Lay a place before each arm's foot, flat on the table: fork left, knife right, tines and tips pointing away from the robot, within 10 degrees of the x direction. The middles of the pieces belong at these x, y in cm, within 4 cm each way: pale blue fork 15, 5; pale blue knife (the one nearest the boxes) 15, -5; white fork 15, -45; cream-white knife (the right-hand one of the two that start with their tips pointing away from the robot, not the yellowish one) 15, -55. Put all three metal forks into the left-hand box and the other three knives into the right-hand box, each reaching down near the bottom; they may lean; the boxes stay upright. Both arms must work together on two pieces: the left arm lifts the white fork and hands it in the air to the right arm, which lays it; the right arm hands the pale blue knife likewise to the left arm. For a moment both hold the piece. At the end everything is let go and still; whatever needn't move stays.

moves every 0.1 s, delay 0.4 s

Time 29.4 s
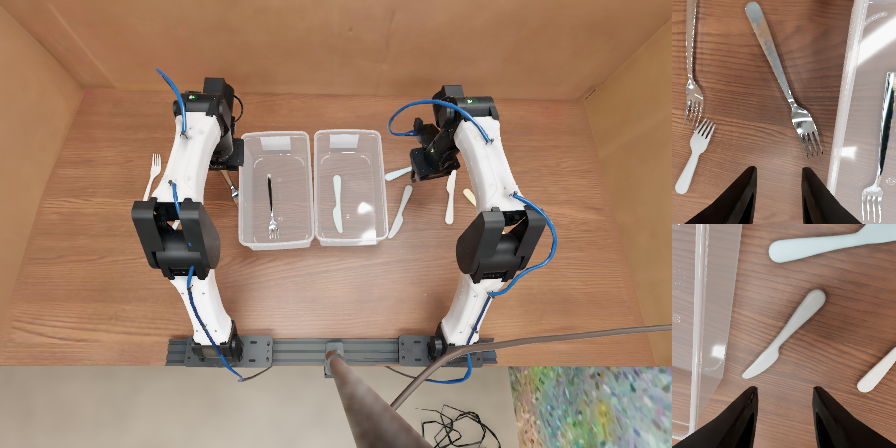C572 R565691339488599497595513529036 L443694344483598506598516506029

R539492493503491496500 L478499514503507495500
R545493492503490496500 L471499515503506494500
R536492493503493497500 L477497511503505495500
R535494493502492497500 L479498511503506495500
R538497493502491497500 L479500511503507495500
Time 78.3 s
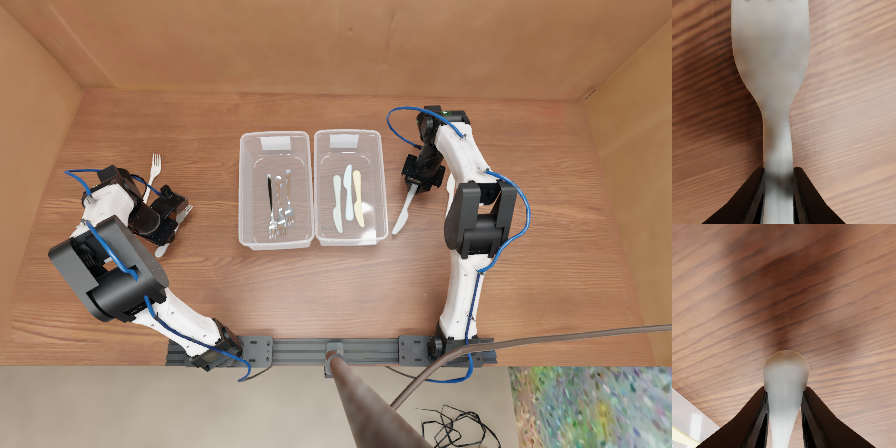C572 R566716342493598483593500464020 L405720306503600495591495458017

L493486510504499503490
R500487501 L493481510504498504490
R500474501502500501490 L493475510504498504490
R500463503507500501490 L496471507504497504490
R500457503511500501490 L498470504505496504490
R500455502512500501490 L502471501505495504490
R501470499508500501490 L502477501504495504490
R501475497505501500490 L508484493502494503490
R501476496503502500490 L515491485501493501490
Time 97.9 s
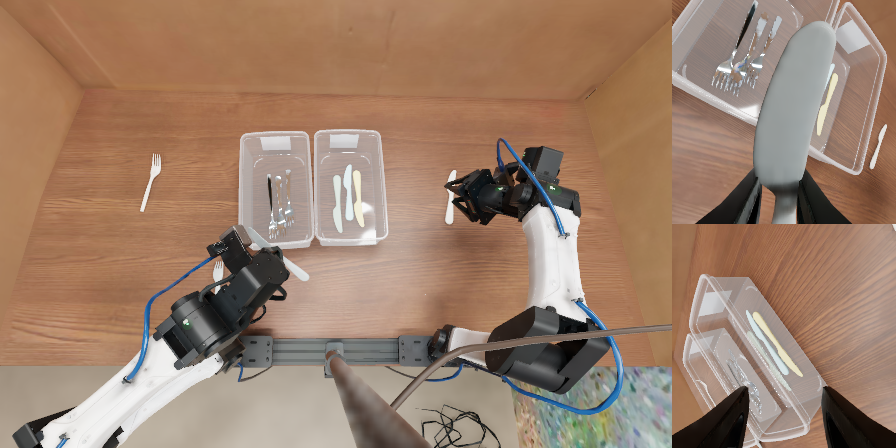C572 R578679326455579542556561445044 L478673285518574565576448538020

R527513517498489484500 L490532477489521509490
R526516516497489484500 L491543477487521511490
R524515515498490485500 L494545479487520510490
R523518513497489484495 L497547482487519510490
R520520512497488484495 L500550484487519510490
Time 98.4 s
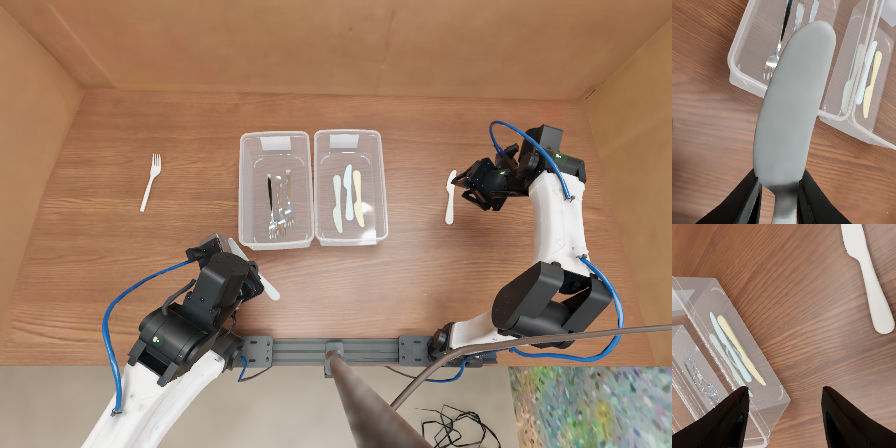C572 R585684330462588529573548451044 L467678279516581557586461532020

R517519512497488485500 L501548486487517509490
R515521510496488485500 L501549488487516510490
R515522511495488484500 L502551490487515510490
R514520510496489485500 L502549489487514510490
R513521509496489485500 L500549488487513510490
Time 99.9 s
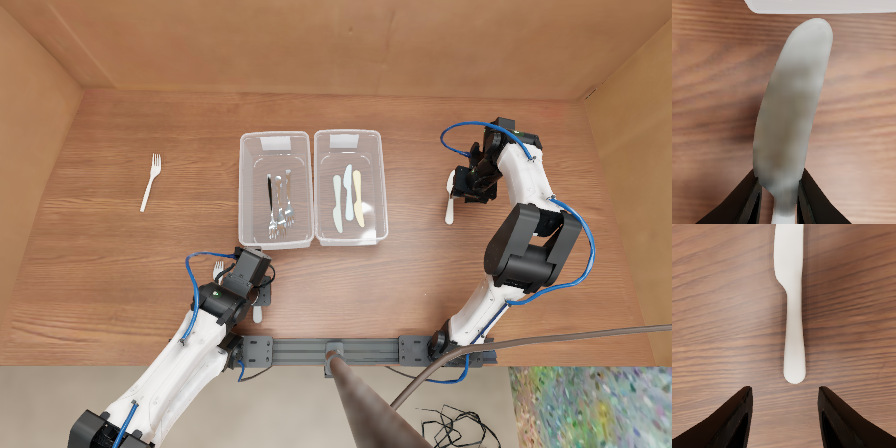C572 R594708334494600498598506480039 L465716276501596530600498502020

R506507504500500497500 L496525480492503502490
R505506504 L496525480492503502490
R505505504 L496521480492503502490
R505505504 L496518480492502502490
R505505504 L497515481493502502490
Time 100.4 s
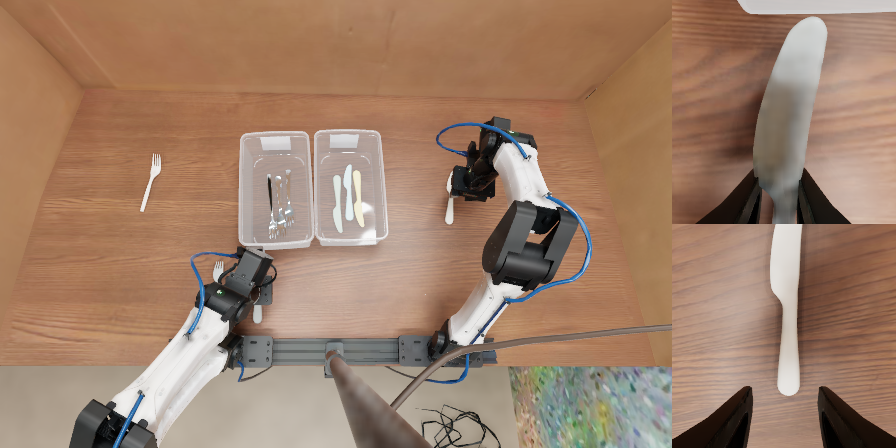C572 R595710335497600499598503482039 L465720277501595530600498502020

R505505504 L497514483494502501490
R505505504 L497514483494502501490
R504504503 L497514483494502501490
R503503502 L497514483494502501490
R502501501 L497513483494502501490
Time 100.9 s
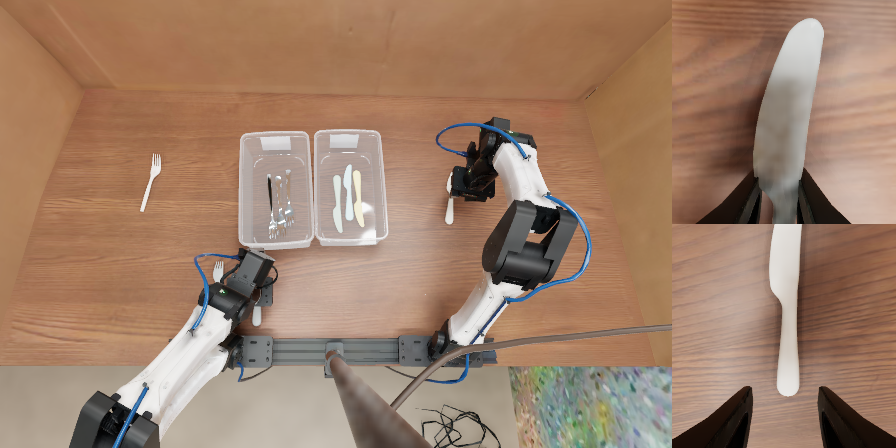C572 R595710335497600499598503482039 L465721276500596529600500501020

L497513483494502501490
L497513483494502501490
L497513483494502501490
L497513483494502501490
L498510487495501500490
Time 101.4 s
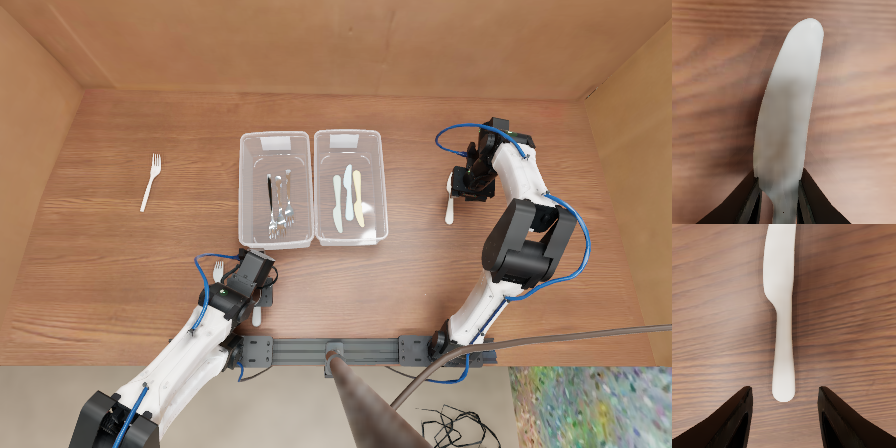C572 R596711336498600499598501482039 L465722276500596528600500501020

L499509488495501500490
L499509488495501500490
L499508489496501500490
L499508489496501500490
L499508489496501500490
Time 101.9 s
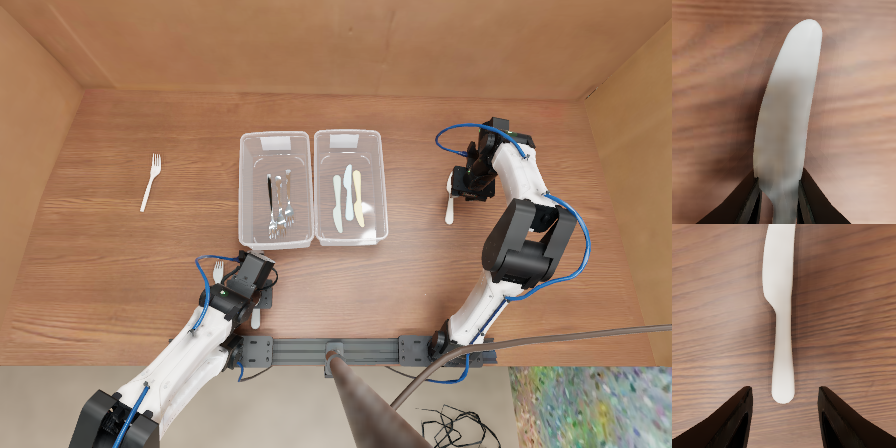C572 R596711336499600499598501482039 L464723275499596527600500501020

L499508489496501500490
L499508489496501500490
L499508489496501500490
L499508489496501500490
L499508489496501500490
L500506491496501500490
L501504494
L501502496
L501501497
L501501497
L501501497499500499522
L502501498499500499522
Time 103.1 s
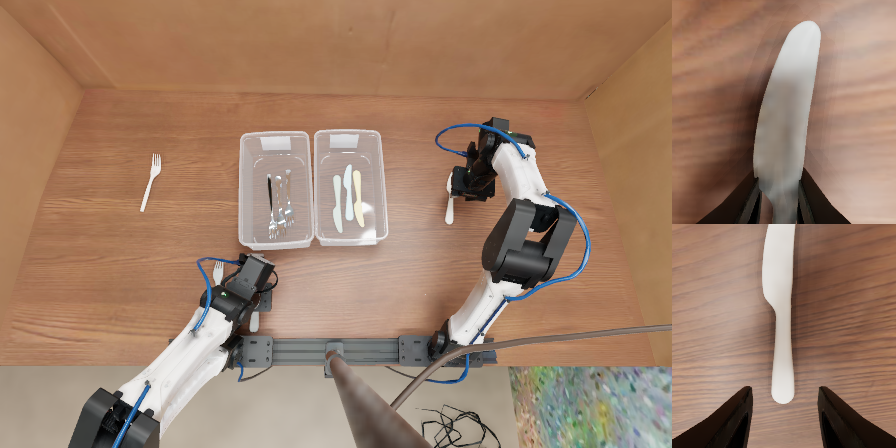C572 R596711336499600499598501482039 L463725273499597524600501500020

L502501498499500499518
L502500499
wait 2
L502488499
L502477499
L494463510504500498500
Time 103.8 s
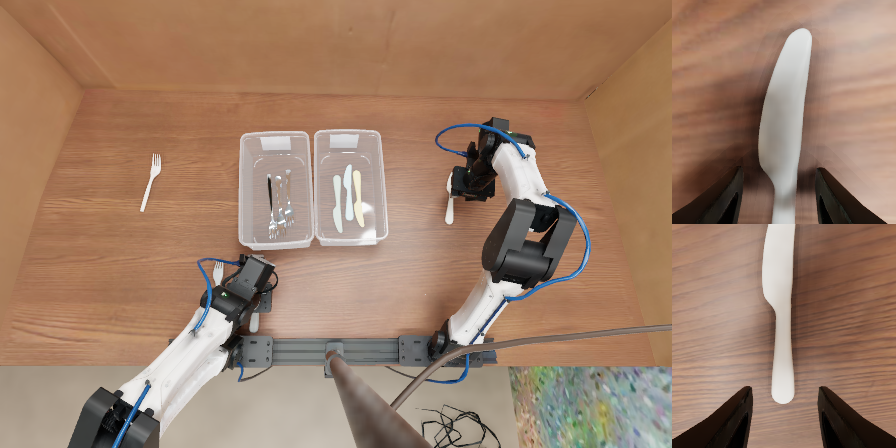C572 R596711336499600499598501482039 L463725272499597524600502499041

L491450527511501496500
L482457537514503496500
L476471537513506498500
L472480535512509499500
L483484527509510500500
L483484528509511500500
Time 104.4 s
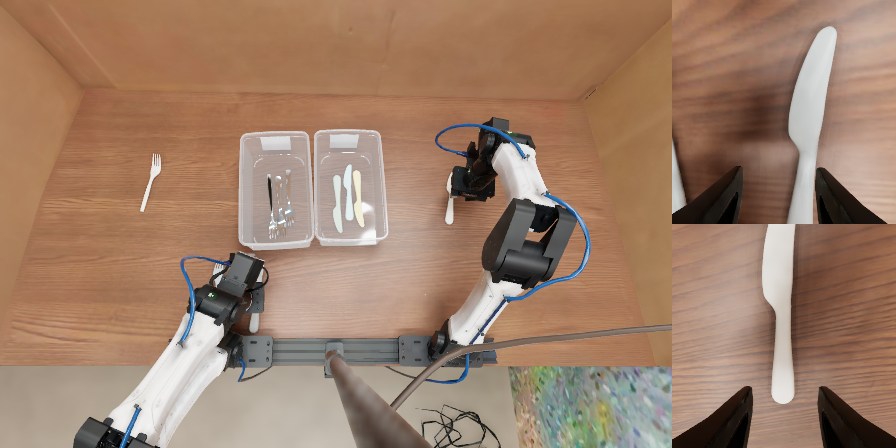C572 R596711336499600499598501482039 L458715273497597525600501505041

L478485533511510500500
L470484538513508500500
L481485528510509500500
L481484529510509500500
L475484534512508500500
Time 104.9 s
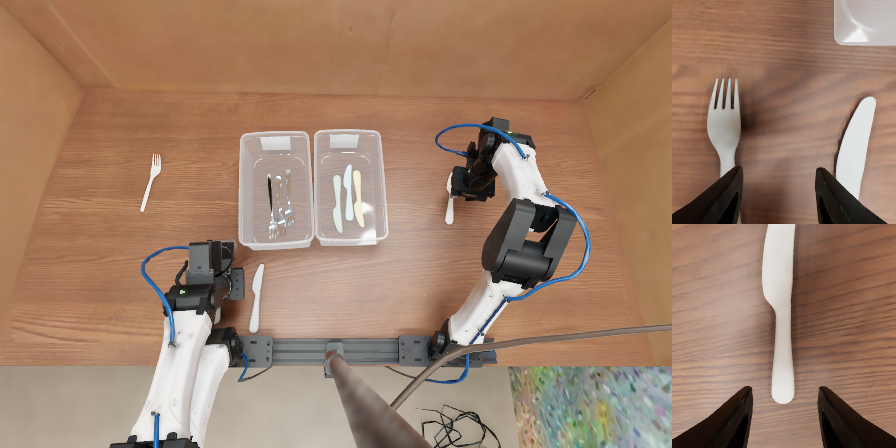C572 R596711336499600499598501482039 L447713282498594533600500504041

L467483540514507501500
L478485529510507501500
L477484529511507501500
L471484534512506501500
L464484539513505501500
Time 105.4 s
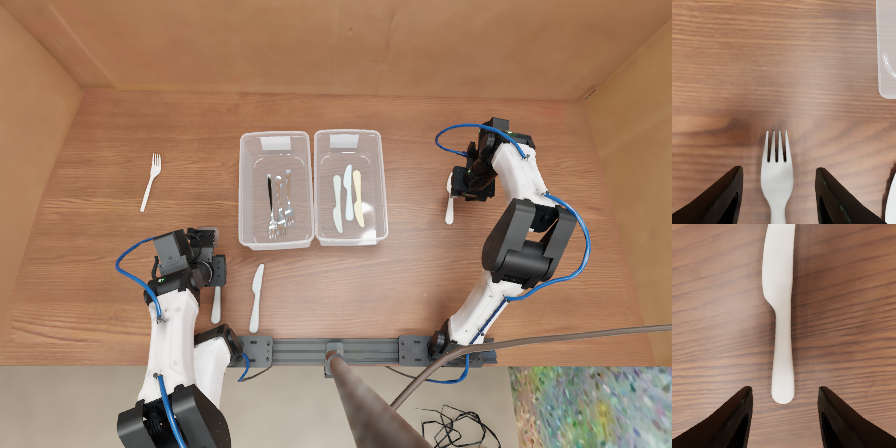C572 R596711336499600499598501482039 L436714291501592540600499501041

L475485530511505501500
L475485529511505501495
L469485533512505501495
L461485539514504501500
L472485530511504501500
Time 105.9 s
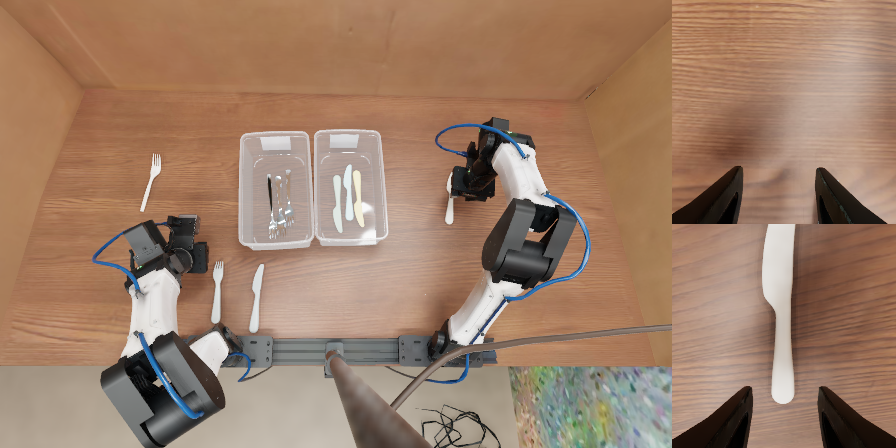C572 R596711336499600499598501482039 L426714299503588547600498498041

L473485528511505501500
L468485532512505502500
L460485537514504502500
L472486528511504502500
L472485528511504501500
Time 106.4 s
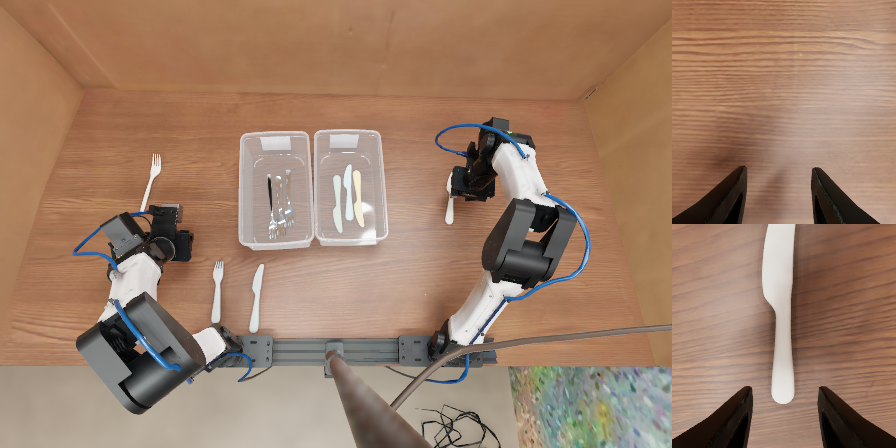C572 R596711336499600499598501482039 L417714307505584554600497496037

L467485531512504501500
L458486536514503502500
L470486527511503502500
L472487526510503501500
L471486527511503501500
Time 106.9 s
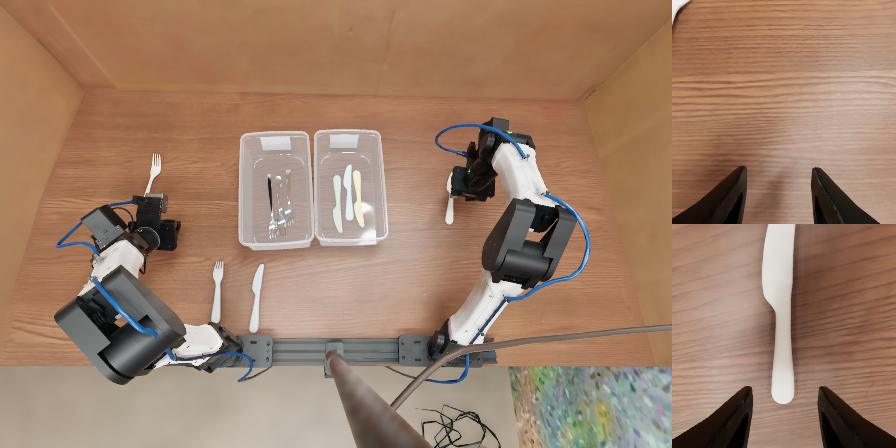C572 R596711336499600499598501482039 L406713317506579562600497494037

L467487527511503501500
L471487523510503501500
L476486521509503502500
L479486518508502502500
L480487516507502503500
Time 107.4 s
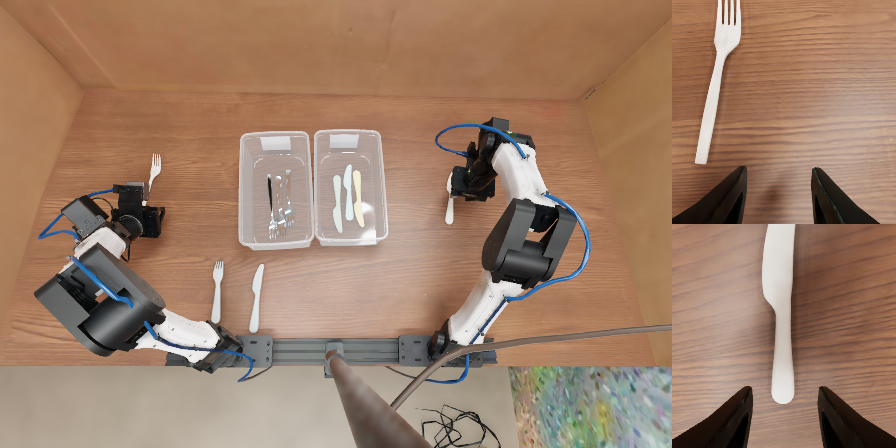C572 R596711336499600499598501482039 L395713326508573568600496493037

L480488515507502503500
L481488514507502503500
L482488513506502502500
L482488513506501502500
L482488513506501502500
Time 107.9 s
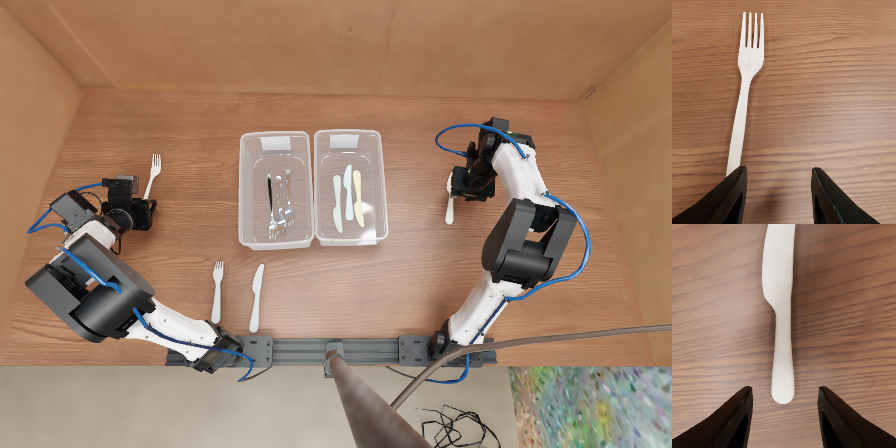C572 R596711336499600499598501482039 L390713330509570571600496491037

L486490510505501502500
L488490508505501502500
L489490507505501502500
L489489507505501502500
L489489507505501502500
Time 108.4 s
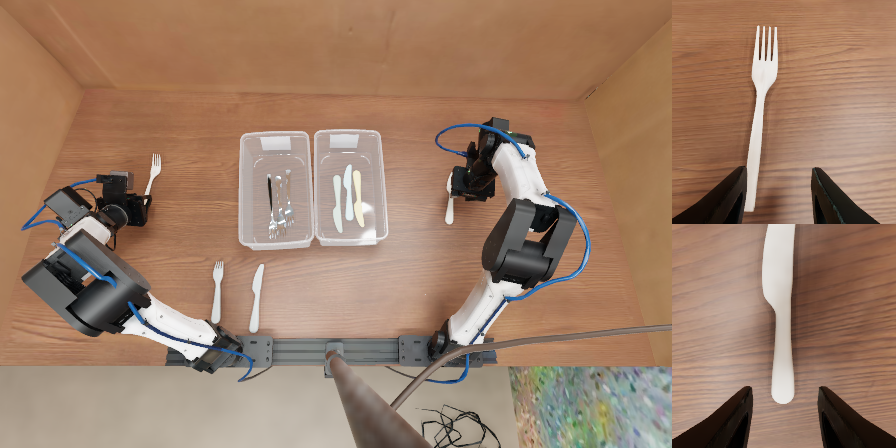C572 R596711336499600499598501482039 L388713333509569572600497491037

L489490507505501502500
L489490506505501502500
L489490506505501502500
L489490506504501502500
L489490507504501502500
L489490507504501502500
L489490507504501502500
L490490506504501502500
L490490506504501502500
L490490506504501502500
L490491506504501502500
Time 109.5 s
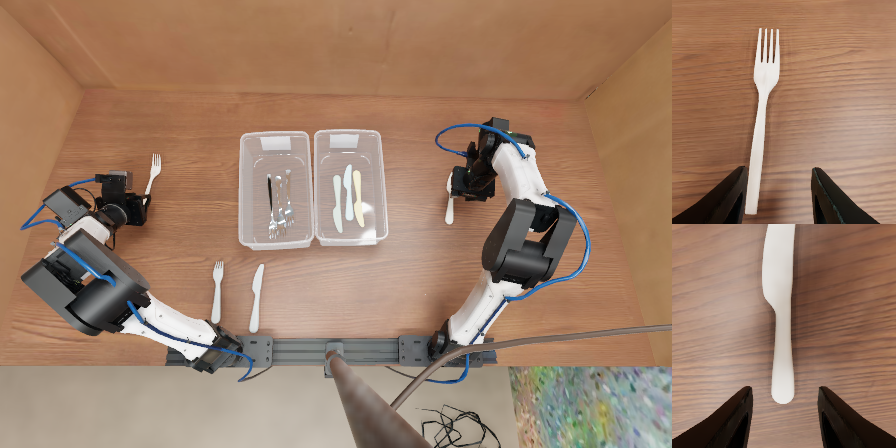C572 R596711336499600499598501482039 L387713333509568572600497491037

L490491506504501502500
L492492505504501501500
L493493504503501501500
L493493504503501501500
L493493504503501502500
L493494504503501502500
L494494504503501501500
L493494504503501501500
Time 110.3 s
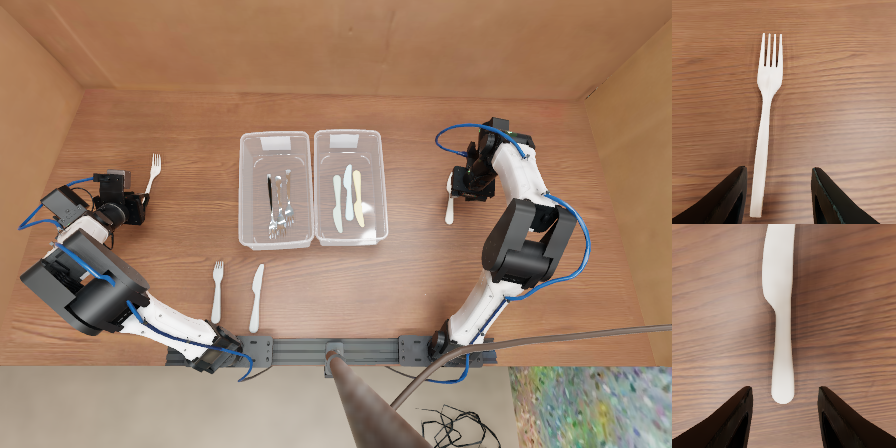C572 R596711336499600499598501482039 L386712333509568573599497490037

L493494504503501501500
R498509499 L491503505503501501500
R497518497500499500500 L488511506503502502500
R497527495 L489520506502503502500
R497530495 L490523505502504502500
R497525496 L491517505503503502500
R497519496 L492510505504502502500
R497513499 L493505504504502502500
R498511500 L495505503503501501500
R498512499 L496508502
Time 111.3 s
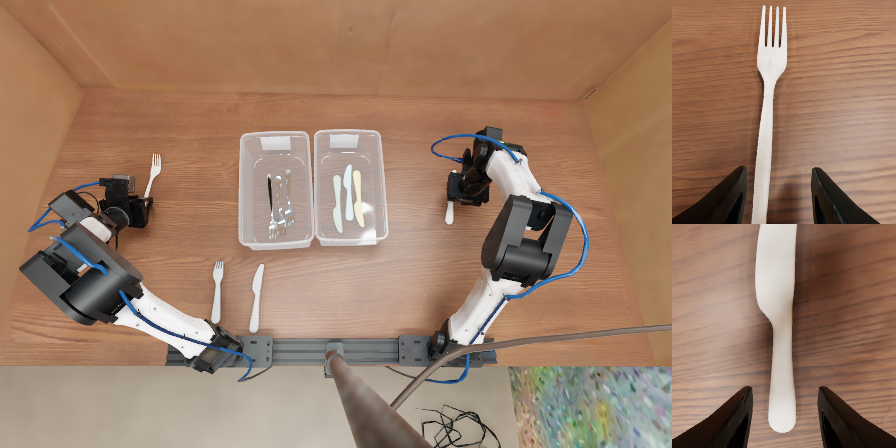C572 R596721335499600500598501482039 L385722334511568572599497488037

R497512499 L496509502
R497512498 L497511501
R497514498 L498513499
R497514498 L499513498
R497514498 L500513497
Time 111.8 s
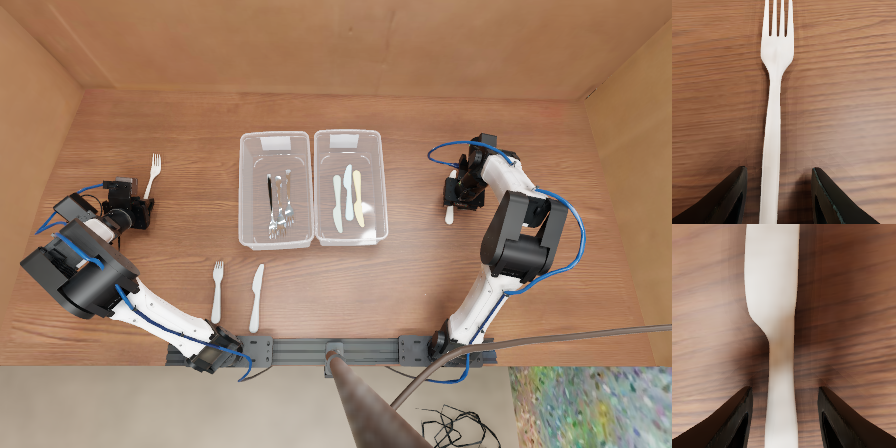C572 R596725335499600500598501482039 L384724335510567574599499488037

R497514498498498500461 L500513496498500499463
R497514498498498500461 L500513496498500499463
R495511494497498501484 L501513495498500498488
R495510493497499501484 L501513495498500498492
R495511493497499501484 L501512495498500498492
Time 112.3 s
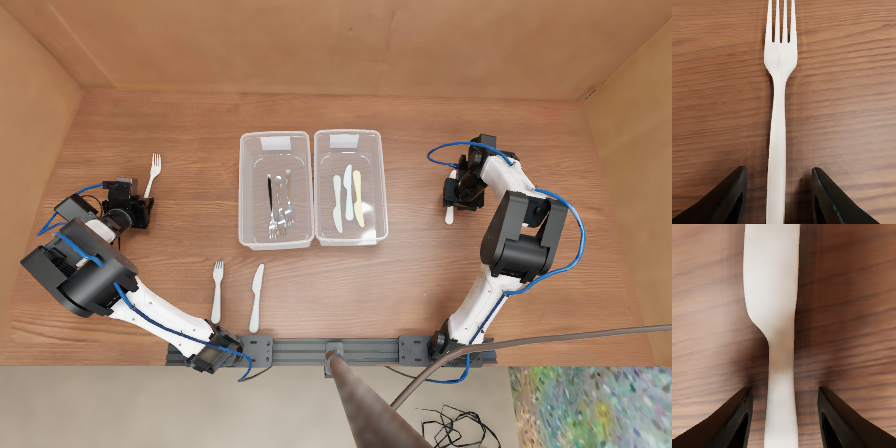C572 R596725337500600502598500482016 L383724336510564576599501487012

R495511493497499501490 L501512495498500498492
R495504493497499501490 L501506495497500498492
R495498493497499501490 L501500495498500498492
R495484494497499501490 L500486496
R496471496 L499473497
R497465502 L497467499
R499462510505499500490 L492463503502499504492
R499467513507499499490 L488466506504499506492
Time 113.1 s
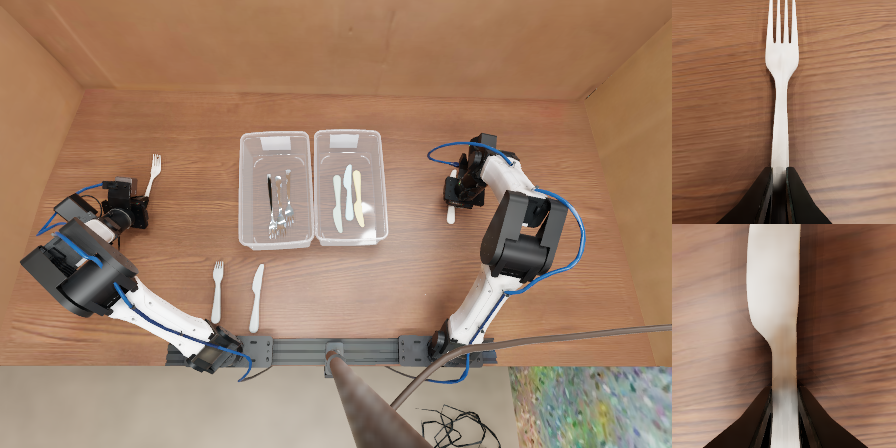C572 R596725335500600500598500482016 L384724336511565575599498486009

R499472513507499499490 L488471507504499506492
R499475512507499499490 L489476506504500506492
R499477511507499499490 L490479505503500505492
R499478510507499499490 L490479506504500505492
R499478510506499499490 L490479506504500505492
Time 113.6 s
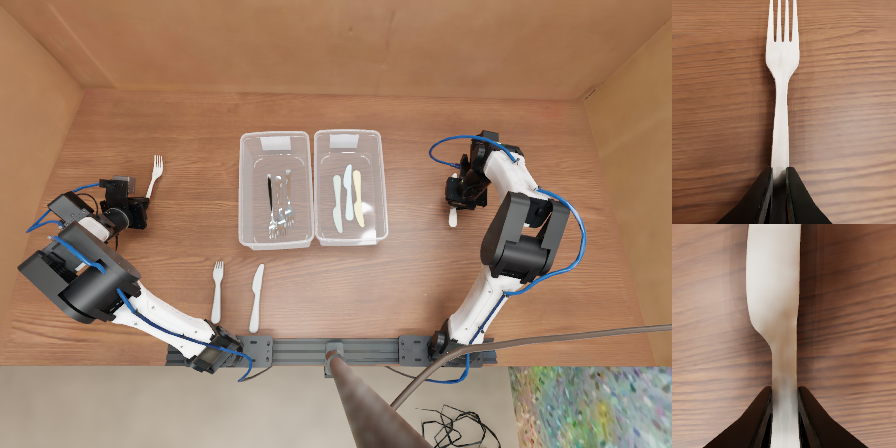C572 R596721333498600494598501482016 L386720334514568572599494487009

R499478509506499499490 L490479506504500505492
R499478510507499499490 L490479506504500506492
R499478510507499499490 L490479506504500506492
R499478510506499499490 L490479506504500505492
R498478509506499499490 L490479506504500505492
R499478510506499499490 L490479506504500505492
R499478510506499499490 L491480506504500505491
R499478510506499499490 L491480506504500505492
R499478510507499499490 L491480506504500505491
R499478511507499499490 L491480506504500505491
R499481510506499499490 L491480505504500505492
R498485508505499500490 L492481505504500505491
R498486507504499500490 L494486503503500504492
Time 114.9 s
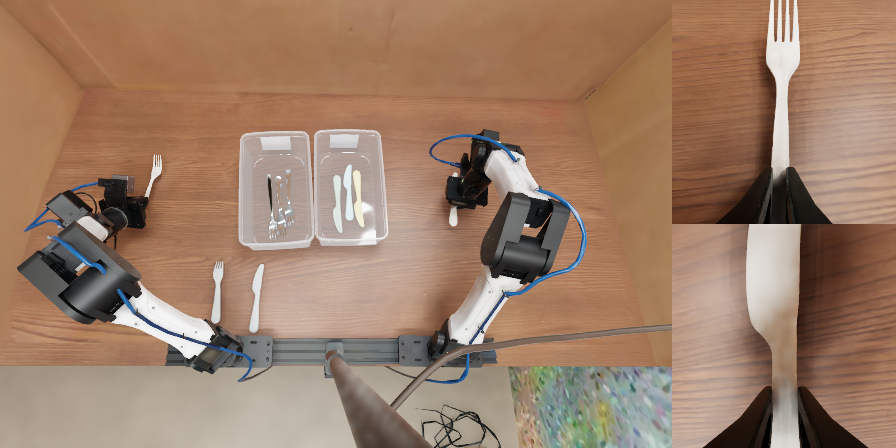C572 R596720333498600494598501482016 L385720334514568572599494487009

R498487507504499500490 L495491502502500503491
R498486507504499500490 L495493502
R498487506504499500490 L495493502
R498487506504499500490 L495493502
R498487506504499500490 L495493502
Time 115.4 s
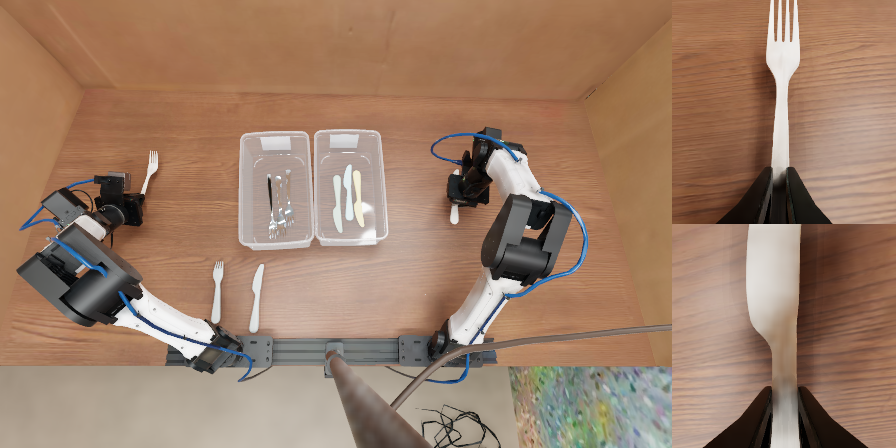C572 R596718334499600496598500482016 L384716335512567573599496487009

R498487506504499500490 L495493502
R498482506504498500490 L496480501502501502491
R498477506504498500490 L498467500501502502492
R498479499503498500490 L505458498501504501492
R497483492502498500490 L511455497502506502492
R496487485 L517459495503508501492
R496493484 L515472497503507500492
R496498478498498501490 L522477495503508499492
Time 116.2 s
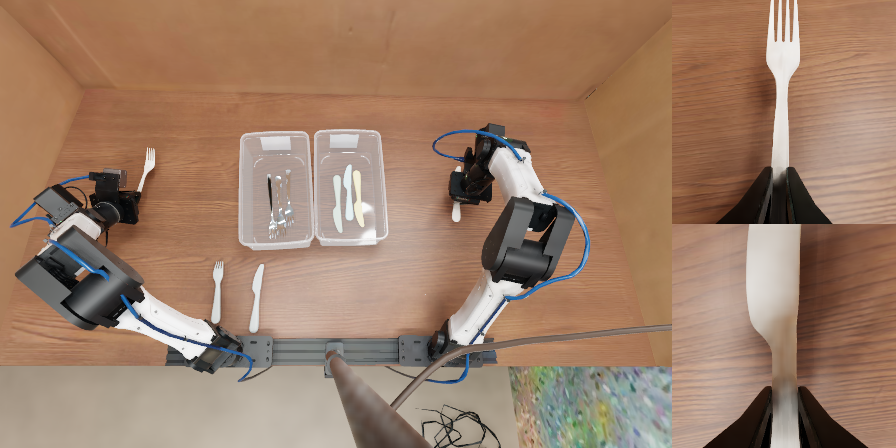C572 R596713335499600499598500483016 L384708334512567573599498485009

R495501473498497501490 L531481491501508498492
R495501468498497501490 L539478488501509498492
R497500477 L534486490501508498492
R498501479 L541497488500508496492
R499503476500498500490 L546506484498509494492
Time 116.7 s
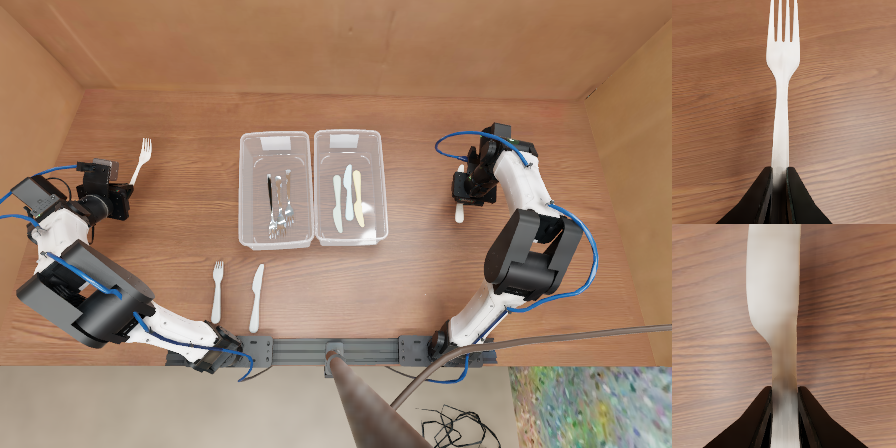C572 R595709329500600499599500485016 L389694331516566573598500479009

R498503470 L553506481497510494492
R499502477 L542504486499508495492
R499502478499498500490 L543505486499508495492
R499504476 L547509483498508494492
R499505470 L553510480497510494492
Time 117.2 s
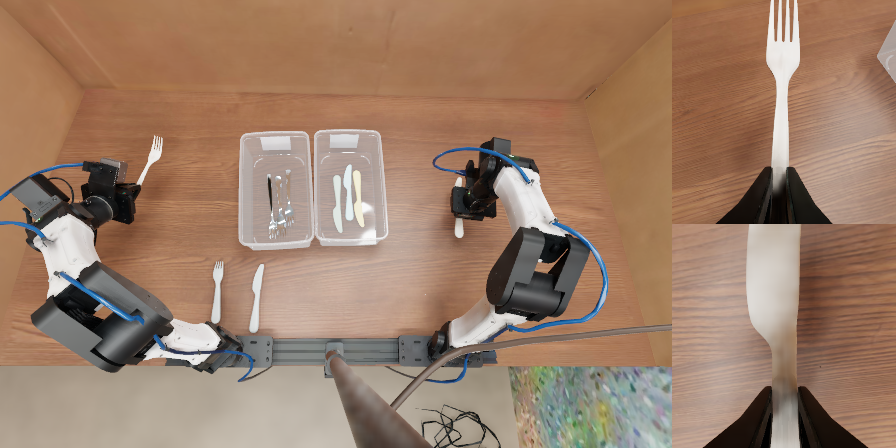C572 R593708319500600500599500488016 L401686326520565573596503471009

R500504477499499501490 L543509484498508494492
R501504477 L542510484498508495492
R500505475499498501490 L546514482497508494492
R499505470 L552514479497509494492
R500505477 L541513483497507494492
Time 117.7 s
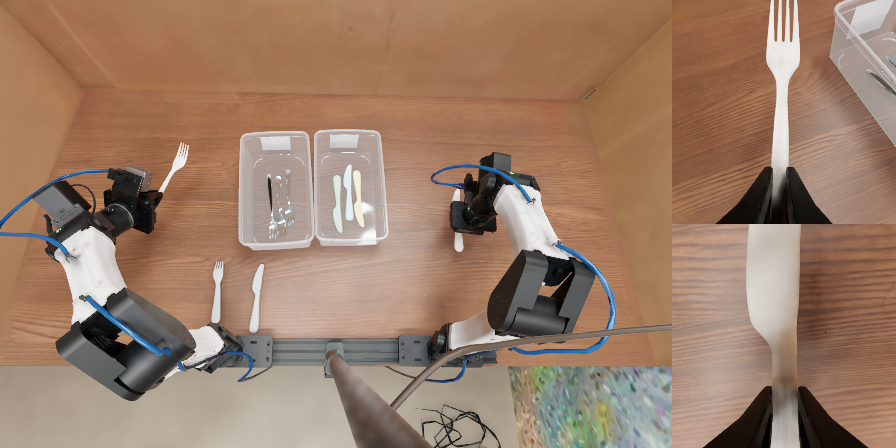C572 R591707310500600500600500490016 L415683321526564572593505462009

R500505477 L541513483496507493492
R499507474499499500490 L545515481495507493492
R499507470498498500490 L551516478495508493492
R499506477 L540514482495506493492
R500507477 L538516481494505493492
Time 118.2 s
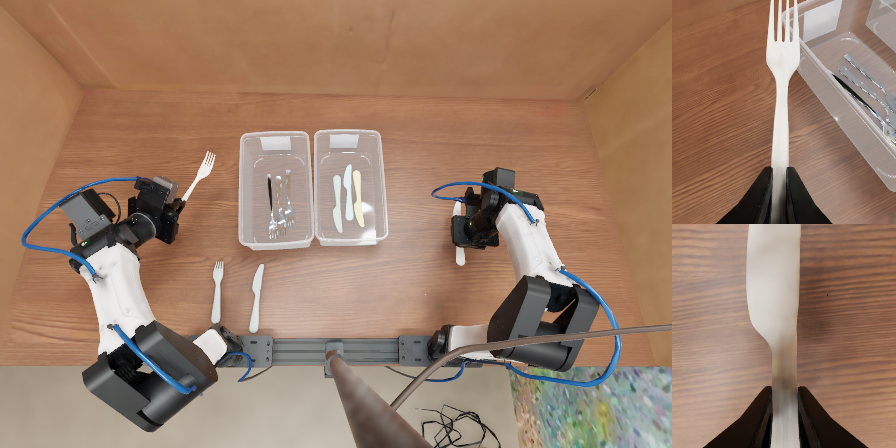C572 R591707302500600500600500492016 L428682316531563571589506455009

R499508473498499501490 L541518480493505493492
R498508469 L547518477493506493492
R499507476498498501490 L536517481493504493492
R498509475497498501490 L535518480492503493492
R498511472497498501490 L538520479491503494492
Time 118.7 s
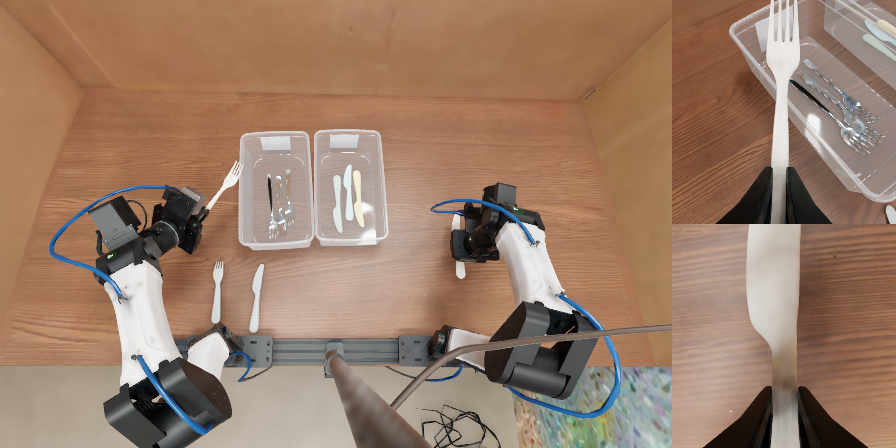C572 R590707293500600501600500494016 L444682310539562568583508445009

R497512468497498501490 L543519477491504495492
R498509474497499501490 L531518482491502495492
R498511475497499501490 L530519483491501495492
R497515473496498501490 L534521481490502496492
R496517469496498502490 L540521478490503496492
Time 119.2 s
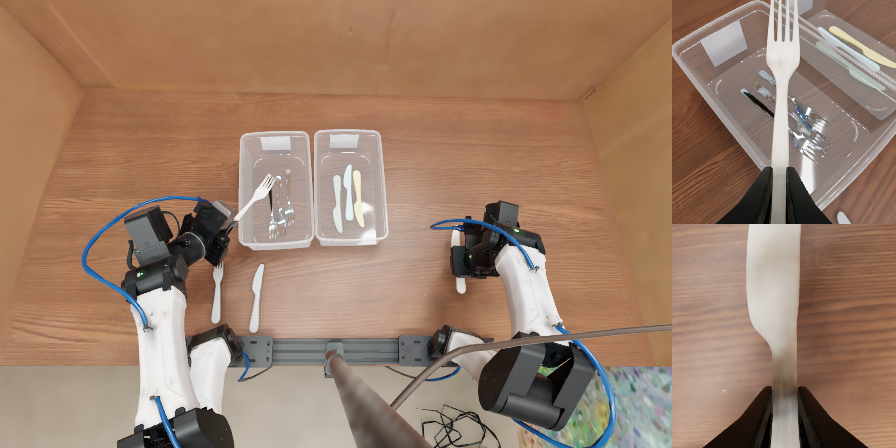C572 R589708284500600503600500497016 L460681304547561564577507436009

R497514474496498502490 L528520483490500497492
R498515479497499501490 L526521484490499497492
R497518481497498501490 L529522484490500498492
R497522478496499501490 L535522481490501499492
R498518484497499501490 L524523485490499499492
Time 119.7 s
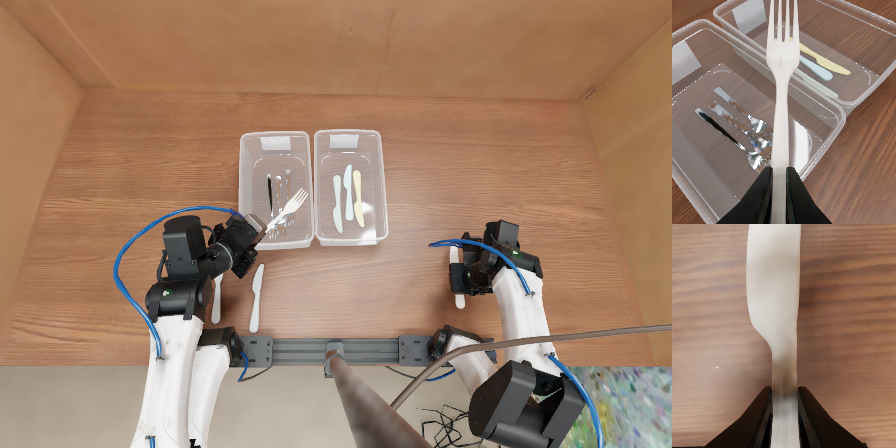C572 R589711276501600503600499498016 L475681297554559559570507429009

R499515488497499501490 L522524486490497500492
R499514492 L526524485490498501492
R499516491497500501490 L533523483490500501492
R499514491497500502490 L522523488491497502492
R498514491496500502490 L521524489492497503492
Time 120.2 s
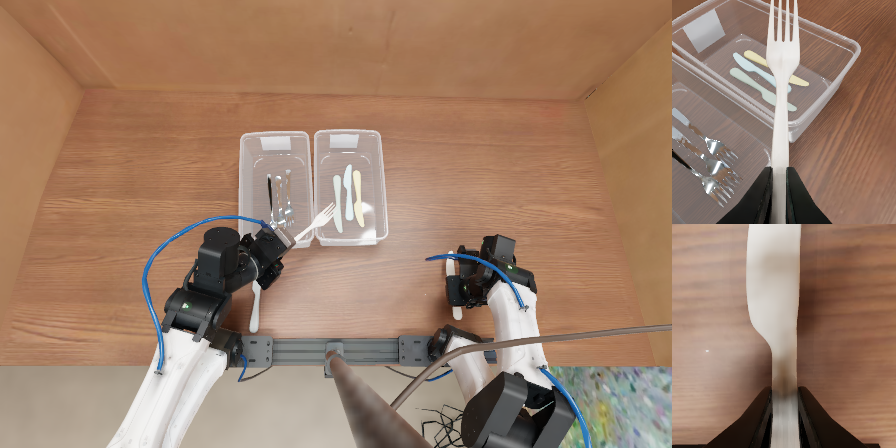C572 R588716271500600502600500501016 L489680292560558554564505423009

R498513492496500502490 L522526489492497504492
R498513491496501502490 L523527488491498504492
R498513491496501502490 L518525490492497505492
R498512491496501502490 L511523494493496505492
R498512491495500502490 L509519496495496504492
